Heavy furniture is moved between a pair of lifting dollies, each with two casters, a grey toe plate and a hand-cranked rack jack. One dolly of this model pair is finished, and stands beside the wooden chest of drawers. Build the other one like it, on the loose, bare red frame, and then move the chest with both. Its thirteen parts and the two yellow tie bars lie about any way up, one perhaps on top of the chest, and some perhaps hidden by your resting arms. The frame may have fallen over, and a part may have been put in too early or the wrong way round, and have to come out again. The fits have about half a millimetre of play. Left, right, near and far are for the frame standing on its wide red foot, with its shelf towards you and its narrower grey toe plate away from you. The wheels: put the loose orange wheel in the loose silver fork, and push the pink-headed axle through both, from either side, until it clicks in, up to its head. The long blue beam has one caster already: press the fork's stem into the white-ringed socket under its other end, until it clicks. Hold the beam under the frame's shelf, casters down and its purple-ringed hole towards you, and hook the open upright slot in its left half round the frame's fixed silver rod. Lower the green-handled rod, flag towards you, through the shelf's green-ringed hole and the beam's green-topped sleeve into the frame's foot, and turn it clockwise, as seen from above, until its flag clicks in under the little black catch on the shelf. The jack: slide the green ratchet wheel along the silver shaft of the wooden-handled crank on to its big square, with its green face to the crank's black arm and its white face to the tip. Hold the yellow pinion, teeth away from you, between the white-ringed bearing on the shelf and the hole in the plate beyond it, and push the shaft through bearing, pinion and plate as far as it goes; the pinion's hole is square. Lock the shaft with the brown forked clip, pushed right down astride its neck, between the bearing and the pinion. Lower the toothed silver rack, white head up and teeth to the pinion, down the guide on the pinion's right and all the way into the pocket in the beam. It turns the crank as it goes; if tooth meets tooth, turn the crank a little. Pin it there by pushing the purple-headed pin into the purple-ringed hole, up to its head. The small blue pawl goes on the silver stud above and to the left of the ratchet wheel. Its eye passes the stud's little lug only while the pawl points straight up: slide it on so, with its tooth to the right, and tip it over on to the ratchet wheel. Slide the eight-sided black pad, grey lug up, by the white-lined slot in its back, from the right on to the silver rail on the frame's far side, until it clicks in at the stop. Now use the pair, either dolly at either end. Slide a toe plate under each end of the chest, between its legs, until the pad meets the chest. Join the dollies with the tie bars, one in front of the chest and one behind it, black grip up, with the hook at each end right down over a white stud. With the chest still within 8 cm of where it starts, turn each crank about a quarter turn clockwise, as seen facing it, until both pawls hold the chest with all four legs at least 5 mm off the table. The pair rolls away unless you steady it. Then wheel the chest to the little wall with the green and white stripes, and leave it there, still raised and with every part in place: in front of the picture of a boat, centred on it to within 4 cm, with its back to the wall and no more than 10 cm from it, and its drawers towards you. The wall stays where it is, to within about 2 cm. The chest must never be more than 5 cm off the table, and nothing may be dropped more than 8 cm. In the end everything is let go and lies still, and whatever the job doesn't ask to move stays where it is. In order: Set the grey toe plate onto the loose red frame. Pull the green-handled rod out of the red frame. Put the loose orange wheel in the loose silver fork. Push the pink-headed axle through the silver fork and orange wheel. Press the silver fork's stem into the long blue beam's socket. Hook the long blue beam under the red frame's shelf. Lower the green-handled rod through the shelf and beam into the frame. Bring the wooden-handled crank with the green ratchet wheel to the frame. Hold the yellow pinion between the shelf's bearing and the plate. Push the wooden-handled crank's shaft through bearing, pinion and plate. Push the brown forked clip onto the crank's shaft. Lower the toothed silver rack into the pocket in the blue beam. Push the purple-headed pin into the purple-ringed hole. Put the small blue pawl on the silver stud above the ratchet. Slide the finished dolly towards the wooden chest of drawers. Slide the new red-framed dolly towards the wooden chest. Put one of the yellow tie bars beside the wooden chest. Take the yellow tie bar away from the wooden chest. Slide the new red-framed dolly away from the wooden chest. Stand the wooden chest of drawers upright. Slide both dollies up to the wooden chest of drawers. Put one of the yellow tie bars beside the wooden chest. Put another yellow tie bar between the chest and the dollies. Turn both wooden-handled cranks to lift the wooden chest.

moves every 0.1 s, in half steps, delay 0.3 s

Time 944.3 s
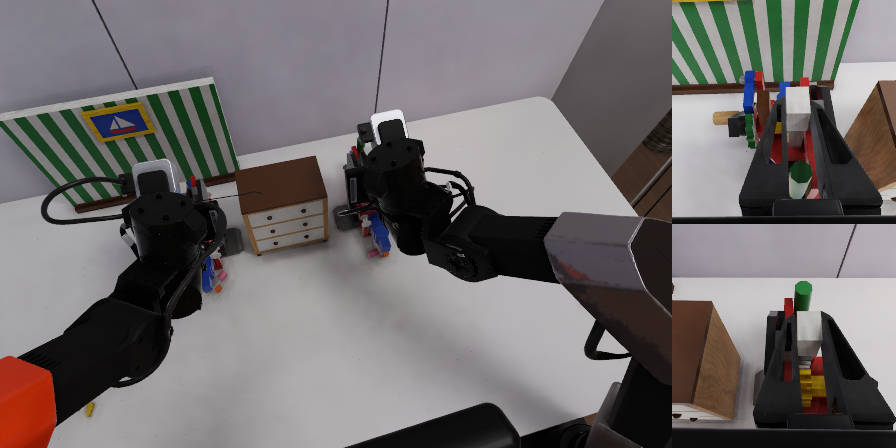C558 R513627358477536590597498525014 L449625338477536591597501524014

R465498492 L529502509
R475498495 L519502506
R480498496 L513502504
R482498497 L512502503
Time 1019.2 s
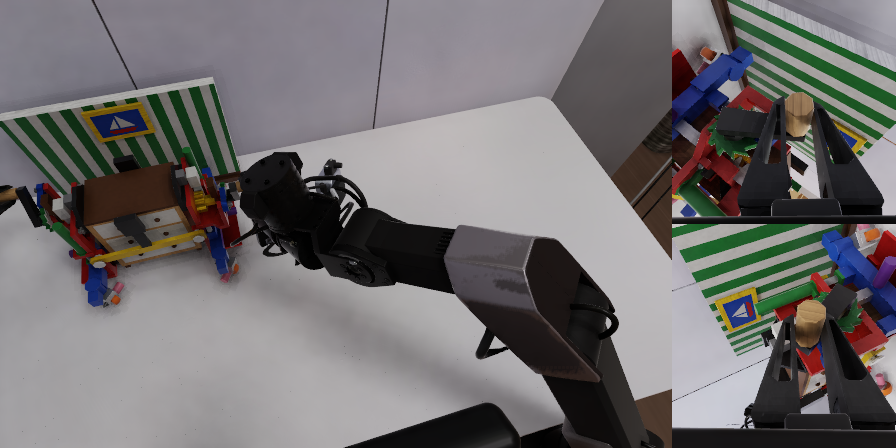C558 R468627342445543571513589457015 L387628338516556581484420558015

L498504501
hold
hold
hold
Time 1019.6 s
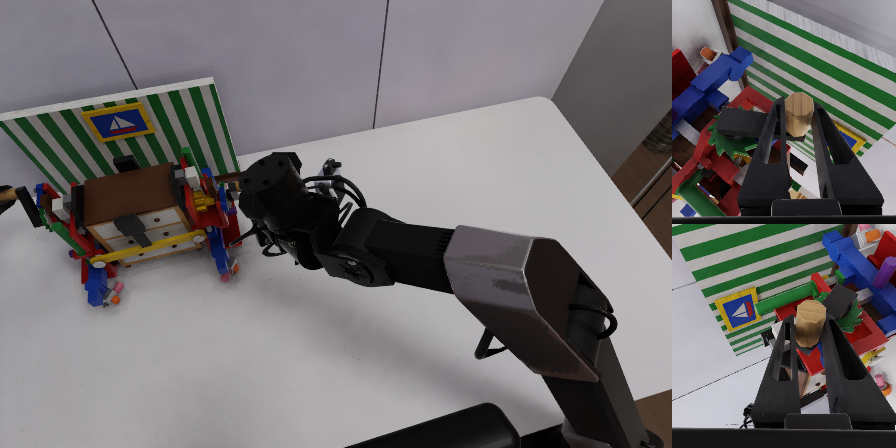C558 R468627342445543572514589457015 L387628338516556581484420558015

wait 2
R500500500499500502522 L500498500500500500522
R500500500499500502522 L500498500500500500522
R498498499499500502517 L500500500500500500517
R498486499
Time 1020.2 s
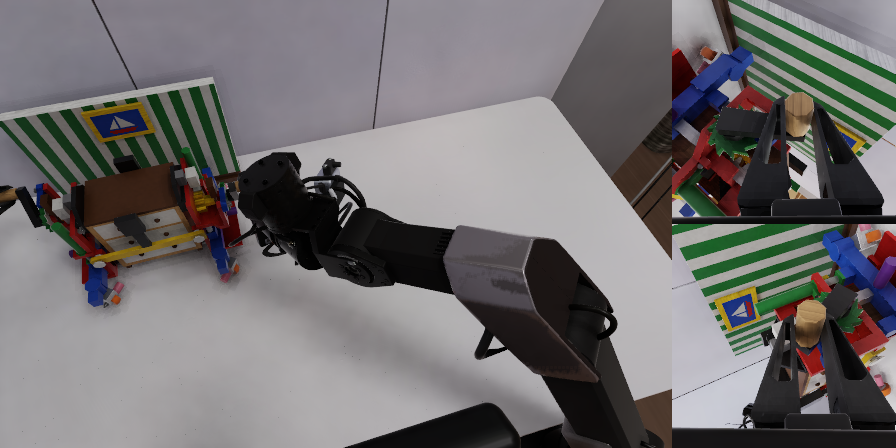C558 R468628342445543572514589457019 L387628338516556581484420558018

R498484499
R498486499
R498490499
R510484486 L499490483
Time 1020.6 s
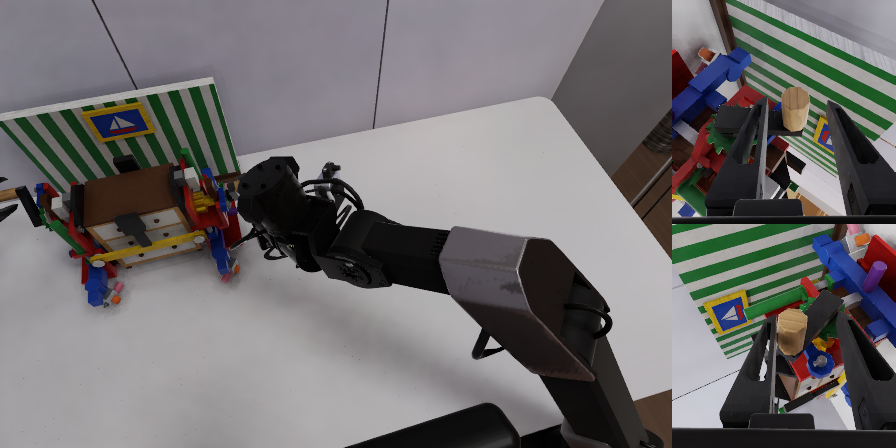C558 R468630342446544571516589457036 L387628338516555582484420558035

R520478475 L496480470
R524474468 L494474465
R515478477 L499478477
R513484483 L499486481
R513490485 L499490481
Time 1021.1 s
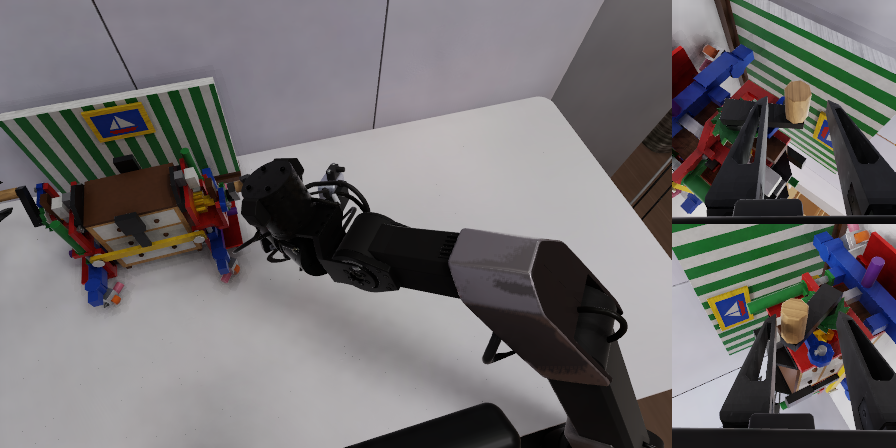C558 R471627339445544571515589457036 L386625335516555582483420557035

R513492483 L497490480
R513492485 L499488483
R511492484 L500490485
R510492486 L498492485
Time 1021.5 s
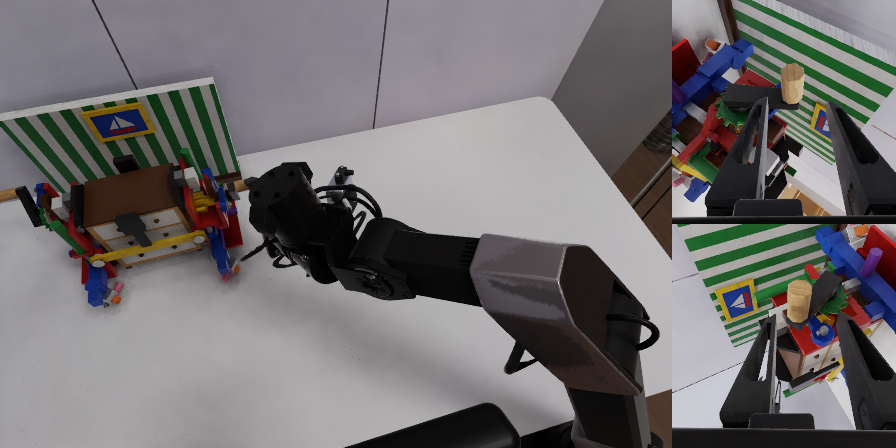C558 R473625336445544571515589457036 L385623331516555582483420557035

R510490486 L498492485
R509492490 L499494489
R506496493 L500496494
R503500497
